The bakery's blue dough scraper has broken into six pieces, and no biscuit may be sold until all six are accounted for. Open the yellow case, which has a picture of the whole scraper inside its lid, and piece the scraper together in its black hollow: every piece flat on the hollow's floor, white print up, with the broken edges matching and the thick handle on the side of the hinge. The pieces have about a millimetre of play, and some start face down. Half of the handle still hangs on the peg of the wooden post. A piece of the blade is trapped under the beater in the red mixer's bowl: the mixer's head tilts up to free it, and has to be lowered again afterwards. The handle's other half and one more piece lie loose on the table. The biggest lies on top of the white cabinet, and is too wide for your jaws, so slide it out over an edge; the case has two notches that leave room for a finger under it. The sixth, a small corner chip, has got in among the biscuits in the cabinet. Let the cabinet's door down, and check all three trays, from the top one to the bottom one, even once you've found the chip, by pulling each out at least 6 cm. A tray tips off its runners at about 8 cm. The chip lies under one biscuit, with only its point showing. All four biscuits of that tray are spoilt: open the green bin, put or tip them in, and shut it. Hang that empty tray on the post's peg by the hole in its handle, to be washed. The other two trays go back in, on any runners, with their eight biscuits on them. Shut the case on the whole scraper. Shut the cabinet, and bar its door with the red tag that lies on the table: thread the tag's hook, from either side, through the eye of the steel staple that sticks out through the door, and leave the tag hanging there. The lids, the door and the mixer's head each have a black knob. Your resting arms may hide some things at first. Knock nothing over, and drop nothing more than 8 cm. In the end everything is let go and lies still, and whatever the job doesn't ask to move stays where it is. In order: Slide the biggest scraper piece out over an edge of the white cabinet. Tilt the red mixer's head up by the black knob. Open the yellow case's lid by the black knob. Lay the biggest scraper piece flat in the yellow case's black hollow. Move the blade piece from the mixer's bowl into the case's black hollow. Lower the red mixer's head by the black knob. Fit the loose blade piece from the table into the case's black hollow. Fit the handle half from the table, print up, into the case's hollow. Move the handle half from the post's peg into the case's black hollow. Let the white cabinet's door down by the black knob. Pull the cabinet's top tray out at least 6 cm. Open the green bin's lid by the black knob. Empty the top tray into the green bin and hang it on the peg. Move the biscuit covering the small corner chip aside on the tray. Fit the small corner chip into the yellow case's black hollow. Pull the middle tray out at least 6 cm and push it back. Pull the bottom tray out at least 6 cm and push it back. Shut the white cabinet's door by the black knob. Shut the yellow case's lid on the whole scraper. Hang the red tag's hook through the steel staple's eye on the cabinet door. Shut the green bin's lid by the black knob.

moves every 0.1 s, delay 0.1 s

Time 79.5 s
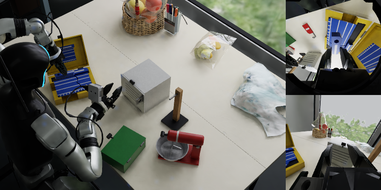C549 R481760488561494579577482439038e460769407 L424774514523597504455507589020e376715505

R525513512495519525500 L477529531525513504490
R525513512495519525500 L484528521518509503490
R515509508496512516500 L492519510509505502490
R506506503497505507500e493501513 L496509505505503501490
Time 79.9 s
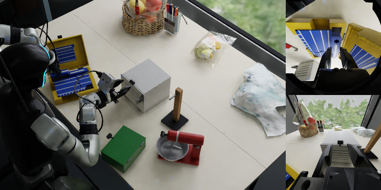C549 R490764493576517563564500423038e457771419 L418783522523595523465485593020e372717503

L497504502
R498498502 L496503500
R497497503 L496503500
R496497503 L495503500
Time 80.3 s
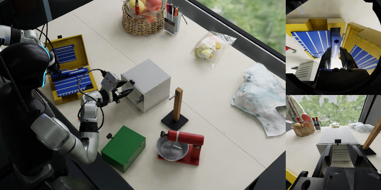C549 R491765492577519561562499422038e456771421 L419783522523594525466484593020e372717503

R496497503 L496503500
R497498503 L498502500
R498498502
R499498501
